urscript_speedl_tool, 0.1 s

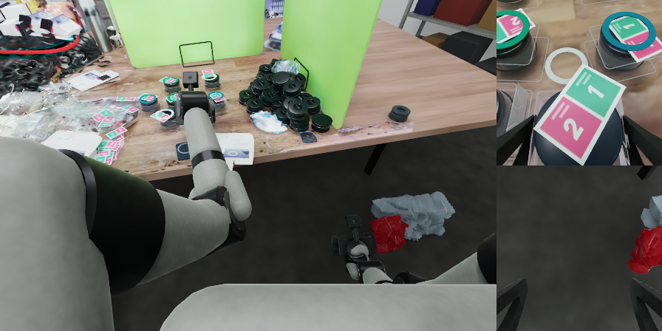R 353 805 426, 12 65 75, 98 -18 0, 90. L -162 446 667, -6 61 79, 100 -1 8, 69. Base. Camera 491, 0 72 70, 100 0 0

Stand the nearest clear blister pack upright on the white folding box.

speedl(in_tool([0.000, 0.000, 0.000, 0.00, 0.00, 0.00]), a=5) # right
rq_move(2) # right
speedl(in_tool([0.006, 0.012, -0.001, -0.02, 0.01, 0.03]), a=5) # left
rq_move(77) # left
set_base([0.000, 0.000, 0.00])
